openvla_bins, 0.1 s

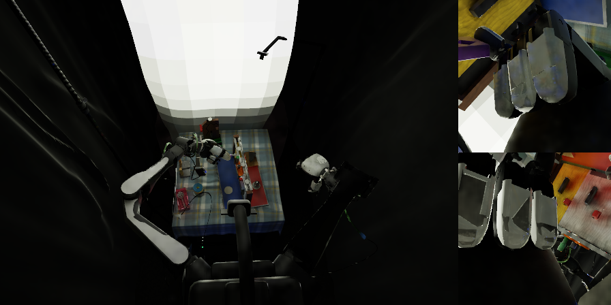R 339 111 1151, -47 52 71, 37 85 -38, 85, tips 37 131 72, 41 19 87, 26 79 3, 39 82 -12, 57 74 -22. L -4 20 1192, 99 16 -2, 3 -7 100, 27, tips 23 -99 80, 24 -50 85, 19 -76 14, 35 -76 4, 52 -75 -7. Camera 1162, 1 -52 -85

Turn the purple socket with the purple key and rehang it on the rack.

128 128 128 128 128 128 242 128 128 128 128 128 128 128 128 128 128 128 128 128 128 128 121 129 128 131 125 133 11 128 128 128 128 128 128 128 128 128 128 128 128 128 128 128
